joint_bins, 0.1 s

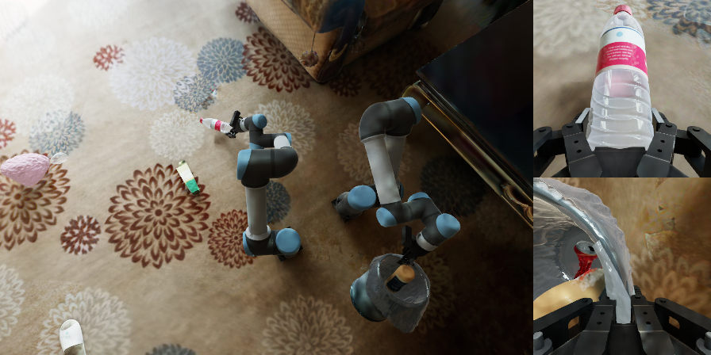R joints -17 -128 139 -125 -109 127, -311 -171 271, -26 42 -87, 47 -73 -49, 6. L joints -208 -48 100 -160 -48 -63, 740 158 52, 52 48 -71, 68 -73 0, 57. Camera -12 331 1455, 26 -15 -96, -50 -87 0

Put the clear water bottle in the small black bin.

128 128 128 128 128 128 1 124 114 136 138 125 115 52
